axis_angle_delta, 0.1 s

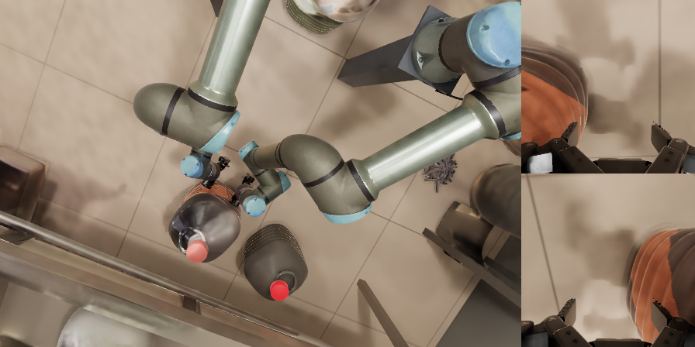R -666 -44 162, -12 18 -98, -98 12 14, 88. L -645 45 166, -16 -37 -92, 98 -19 -9, 87. Camera -314 85 1531, -18 -14 -97, 43 -90 5

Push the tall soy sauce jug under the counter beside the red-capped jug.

right position: 0.6 0.2 -1.6; rotation: 0.18 0.74 0.64 1.0
left position: 0.4 -0.2 -1.0; rotation: -0.03 0.98 0.19 0.9; gripper: 8.7
